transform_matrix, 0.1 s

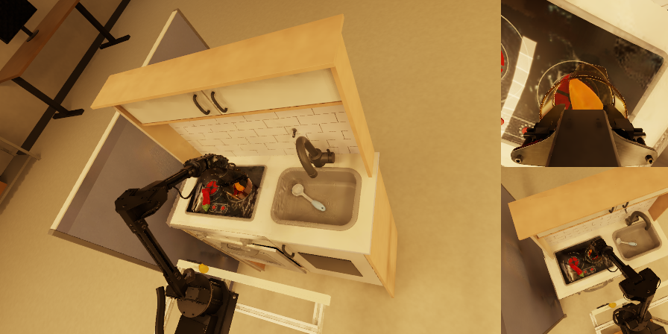R 333 39 32, 0 0 -100, 45 -90 0, 40. Camera 16 -499 744, 40 54 -74, 29 -84 -46
matrix: 0.895 0.445 -0.003 0.333 0.445 -0.895 0.003 0.039 -0.001 -0.005 -1.000 0.032; gripper: 0.040

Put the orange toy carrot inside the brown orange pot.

matrix: 0.897 0.442 -0.003 0.333 0.442 -0.897 0.005 0.040 -0.001 -0.006 -1.000 0.036
